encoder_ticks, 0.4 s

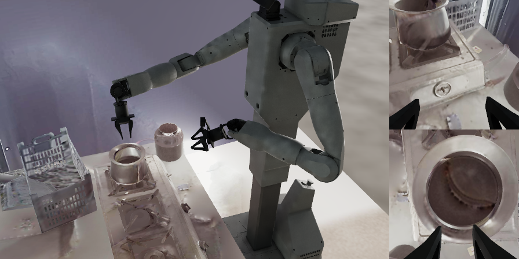R joints -56 -20 51 61 15 -32 83, 729 -40 353, -2 40 -92, 100 -6 -5, 33. L joints -5 34 -46 -123 34 23 -38, 429 15 286, 85 -31 -42, -34 -94 0, 69. Torso joints -46. Base. Head 0 54. Camera 897 1449 1393, -26 -78 -56, -95 31 0
1410,1818,2631,2746,2222,1681,2991,33,1991,2439,1521,649,2431,2315,1620,69,-46,0,0,2048,2048,2662

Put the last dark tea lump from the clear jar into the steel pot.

1402,1789,2648,2773,2193,1673,2996,34,1991,2439,1521,649,2431,2315,1620,69,-46,0,0,2048,2048,2661
